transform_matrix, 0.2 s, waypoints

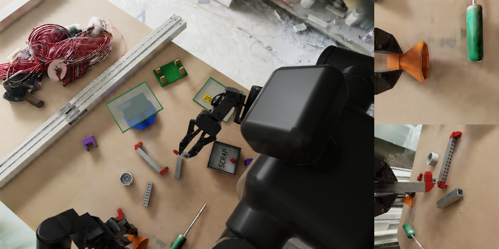R 223 89 159, 5 86 -51, -97 -8 -23, 18. L 201 431 24, -33 -1 -94, -1 100 0, 25. Camera 137 185 964, 17 -22 -96, -79 -62 0
right matrix: 0.233 -0.971 0.052 0.223 -0.512 -0.077 0.856 0.089 -0.827 -0.226 -0.515 0.159; gripper: 0.018
left matrix: -0.944 -0.014 -0.329 0.201 -0.013 1.000 -0.006 0.431 0.329 -0.001 -0.944 0.024; gripper: 0.025

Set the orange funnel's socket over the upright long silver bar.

right matrix: 0.248 -0.967 0.052 0.223 -0.507 -0.084 0.858 0.088 -0.826 -0.240 -0.511 0.159; gripper: 0.000
left matrix: -0.948 -0.010 -0.317 0.203 -0.006 1.000 -0.013 0.430 0.318 -0.011 -0.948 0.046; gripper: 0.000
